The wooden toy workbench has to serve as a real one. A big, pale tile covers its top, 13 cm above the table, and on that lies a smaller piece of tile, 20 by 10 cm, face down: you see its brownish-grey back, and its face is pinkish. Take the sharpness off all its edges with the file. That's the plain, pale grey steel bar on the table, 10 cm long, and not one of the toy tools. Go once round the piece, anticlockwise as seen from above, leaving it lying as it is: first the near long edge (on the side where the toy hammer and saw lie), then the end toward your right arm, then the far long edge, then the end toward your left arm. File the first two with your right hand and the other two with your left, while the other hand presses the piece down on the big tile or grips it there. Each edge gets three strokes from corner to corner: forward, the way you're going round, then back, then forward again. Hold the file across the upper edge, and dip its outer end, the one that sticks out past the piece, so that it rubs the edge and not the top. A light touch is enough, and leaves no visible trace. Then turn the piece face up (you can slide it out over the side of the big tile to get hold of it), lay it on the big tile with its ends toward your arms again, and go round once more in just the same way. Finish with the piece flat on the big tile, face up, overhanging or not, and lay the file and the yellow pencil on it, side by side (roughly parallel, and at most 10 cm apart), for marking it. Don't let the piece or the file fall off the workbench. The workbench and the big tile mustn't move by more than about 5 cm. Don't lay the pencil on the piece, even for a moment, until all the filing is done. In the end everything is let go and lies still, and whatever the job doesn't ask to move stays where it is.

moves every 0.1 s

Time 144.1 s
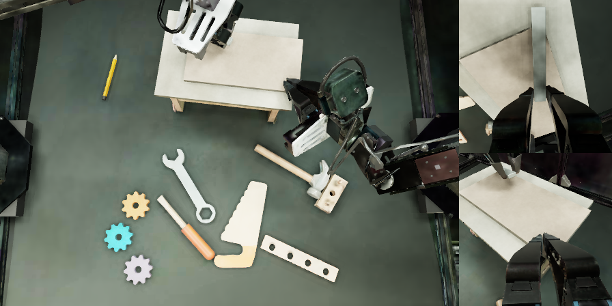C578 R519645310444535575580499560000 L497637327514599503541492591014

R500504497 L500495478499501497490
R500504497 L498493467499501497490
R500504497 L498492458499501497490
R500503497 L497492454499501497490
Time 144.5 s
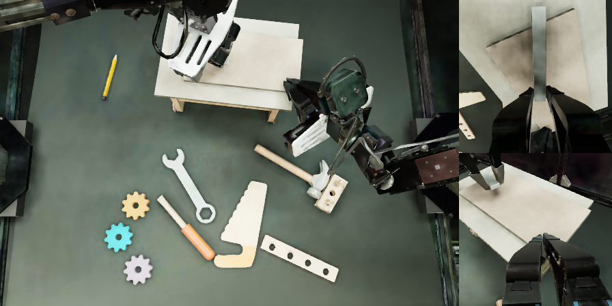C578 R519645310444535575580499560000 L497637317515599502541492591014

R500504497 L497492466499501497490
R500503497 L496493471
R500504497 L496493471
R500504497 L496494471
